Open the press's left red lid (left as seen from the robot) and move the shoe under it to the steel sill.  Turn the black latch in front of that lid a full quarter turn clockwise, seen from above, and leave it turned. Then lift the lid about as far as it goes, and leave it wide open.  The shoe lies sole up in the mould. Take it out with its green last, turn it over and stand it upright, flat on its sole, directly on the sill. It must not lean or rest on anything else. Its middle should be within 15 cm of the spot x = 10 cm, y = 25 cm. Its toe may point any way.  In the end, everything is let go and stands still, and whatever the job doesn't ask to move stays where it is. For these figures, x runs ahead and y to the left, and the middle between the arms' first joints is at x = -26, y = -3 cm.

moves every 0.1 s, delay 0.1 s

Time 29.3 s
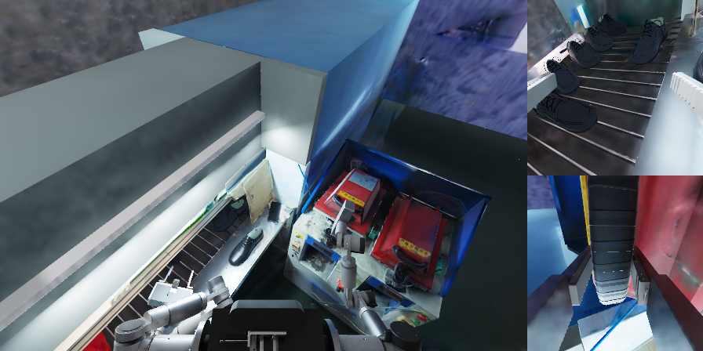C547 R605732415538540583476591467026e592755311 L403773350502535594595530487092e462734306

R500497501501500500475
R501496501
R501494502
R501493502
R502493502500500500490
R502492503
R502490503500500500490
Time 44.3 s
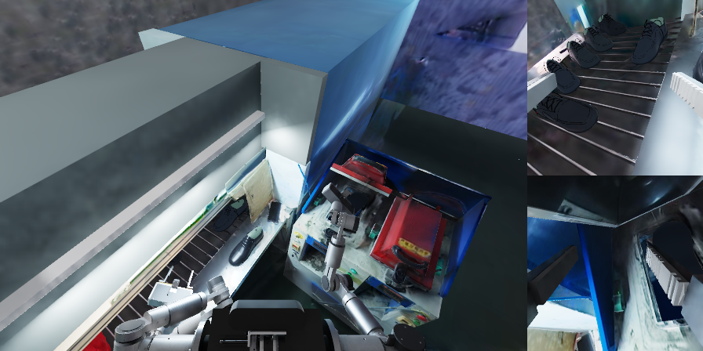C547 R605728431543549576569537437057e572739323 L403773350502535594595530487092e462734306

R547582511480499486500e527511500
R543574504482498489500e524510498
R536563500485498491500e520507499
R527546498489499494500e515505499
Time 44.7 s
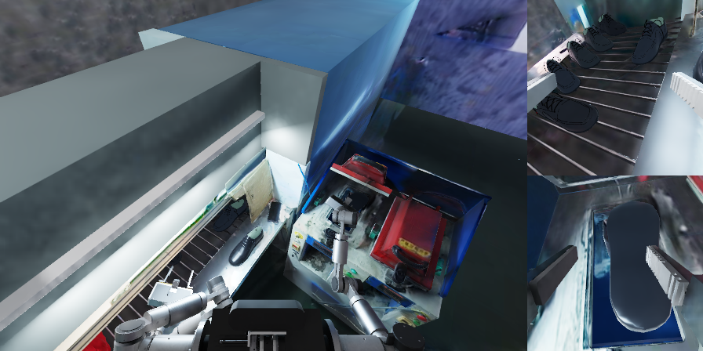C547 R621757434550559564574509434057e581743322 L403773350502535594595530487092e462734306

R516527497493499497500e509503499
R506509498e503501499
hold
hold
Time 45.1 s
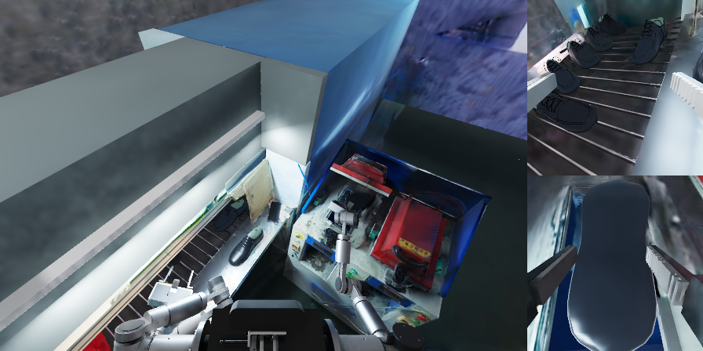C547 R627767433552562559575500434057e584744322 L403773350502535594595530487092e462734306

hold
hold
R503504504500501500535
R505508507500502500535
R506509507500503500525
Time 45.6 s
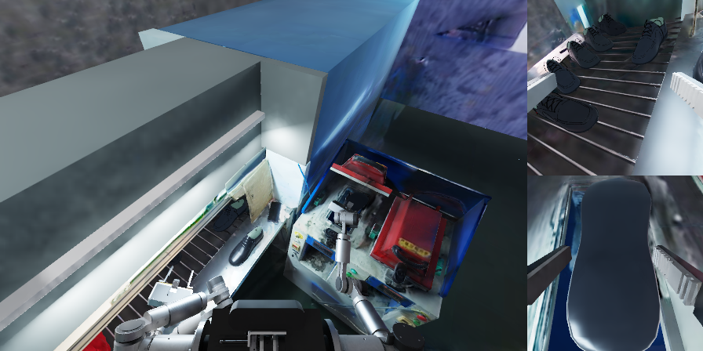C547 R627768434552562559575500433074e585744323 L403773350502535594595530487092e462734306

R507509507500502500512
R507510507
R506511507
R506511506
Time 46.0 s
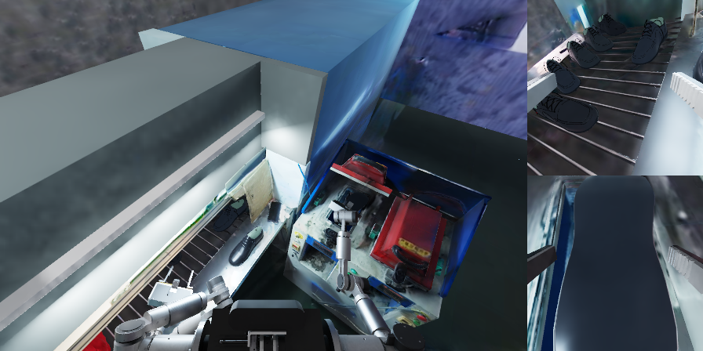C547 R630773437553562557573500432092e587742325 L403773350502535594595530487092e462734306

R507511506
R505506504
R504505504
R505509505
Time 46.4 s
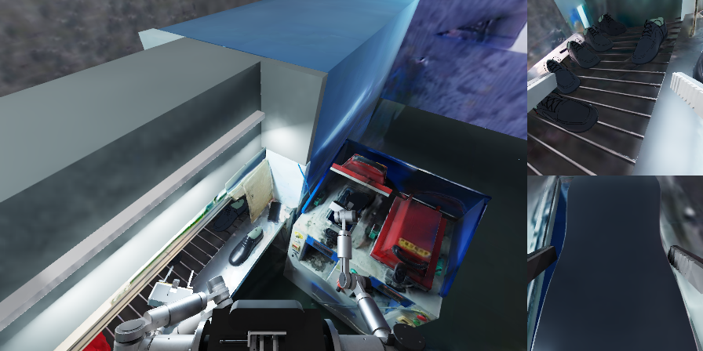C547 R632777440553562557573500432092e589741326 L403773350502535594595530487092e462734306

R506511506
R506511506
R507510506
R504505504
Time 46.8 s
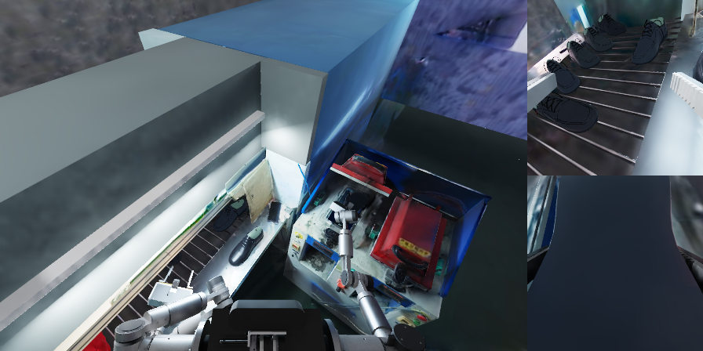C547 R634781442553562557573500432092e590739327 L403773350502535594595530487092e462734306

R502501501501500499460
R500500500501500500460
R500500500500500500460
R500500500499500500460
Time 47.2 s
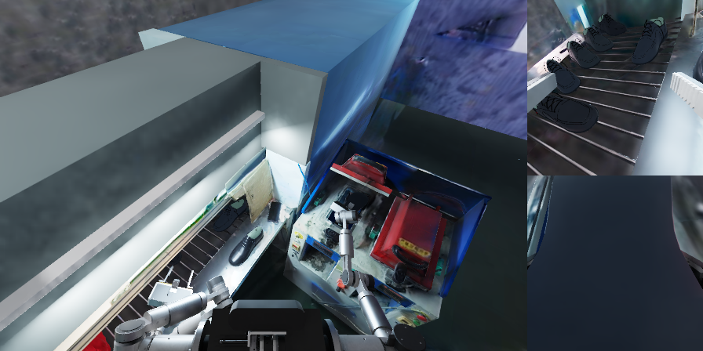C547 R635782442554562558573501432085e591739327 L403773350502535594595530487092e462734306

R500500500500500500460
R499494499
R499488499
R499490499
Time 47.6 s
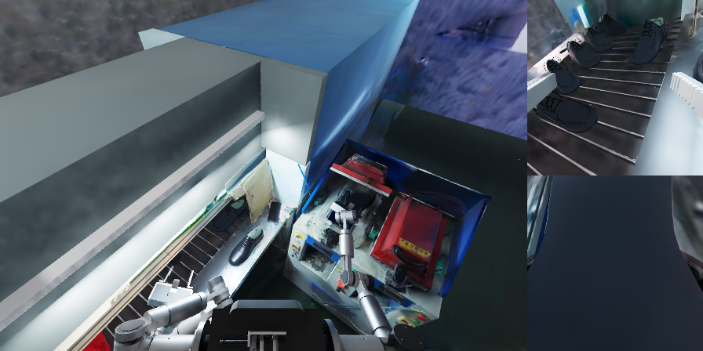C547 R635781441554562557573500431085e591739327 L403773350502535594595530487092e462734306

R499489499
R498486498
R497485498500500500490
R498490499499500500460
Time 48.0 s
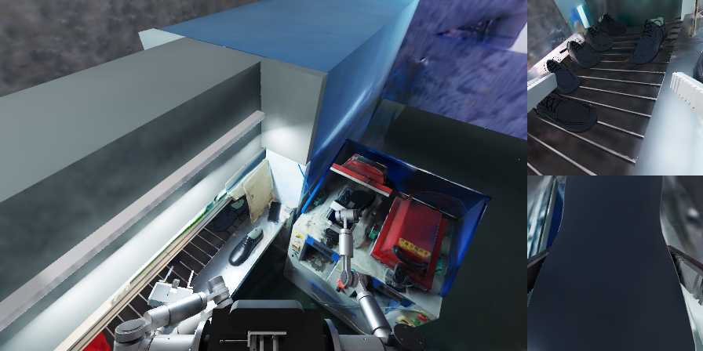C547 R634777440553563557573500431079e590739327 L403773350502535594595530487092e462734306

R497490498499500501460
R495489496500500502460
R494487496499500501460
R494488496
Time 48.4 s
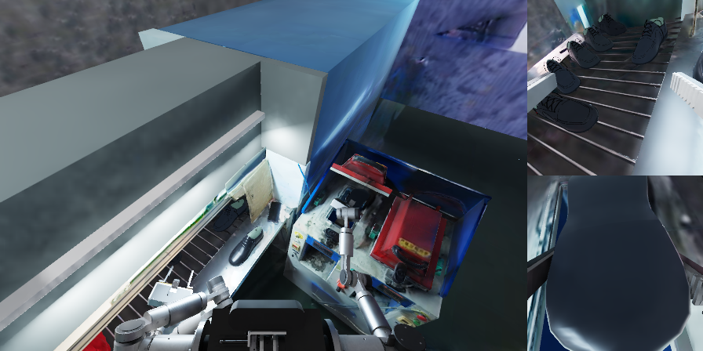C547 R632772439552565555573500431076e588738328 L403773350502535594595530487092e462734306

R494487496499500501490
R495487496
R494486497499501501490
R494486496
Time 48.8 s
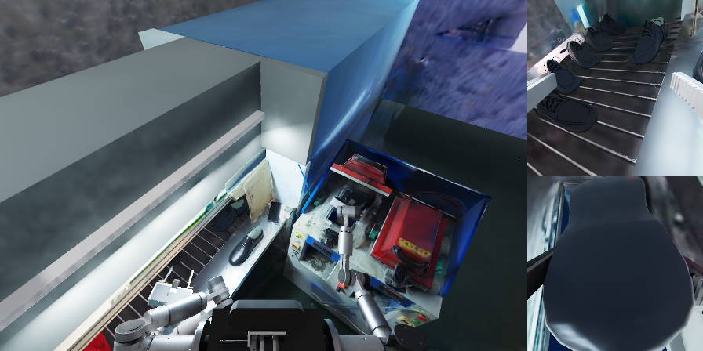C547 R630768437552567554572500431076e587737328 L403773350502535594595530487092e462734306

R494486496499500501490
R494487496
R494487496499500501490
R494487496499500502490
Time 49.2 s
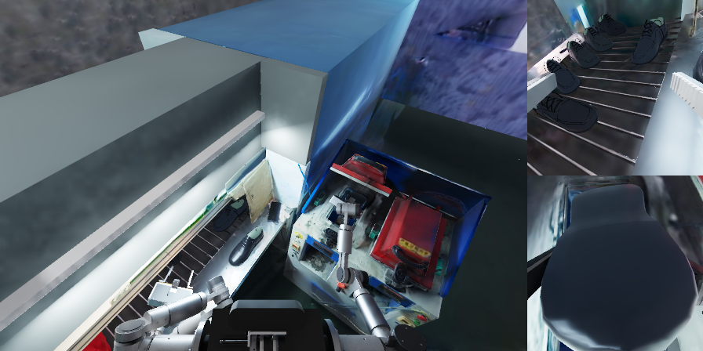C547 R627763435551569552572499431076e585735329 L403773350502535594595530487092e462734306

R494486496
R495488497499501501490
R497493499
R500496501
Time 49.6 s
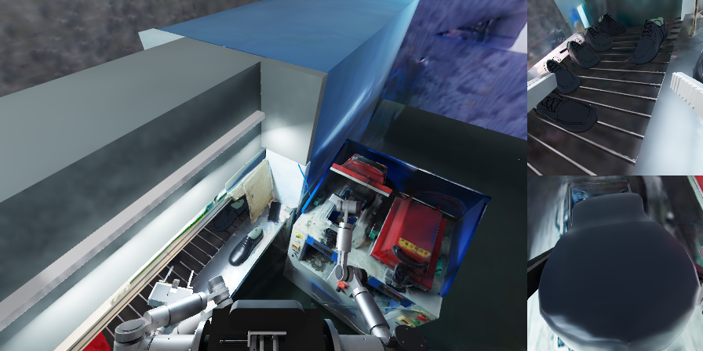C547 R625759433549571550572500430076e584733330 L403773350502535594595530487092e462734306

hold
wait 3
R500504500502500499490
R500511500502499498490
R500513499501499498490
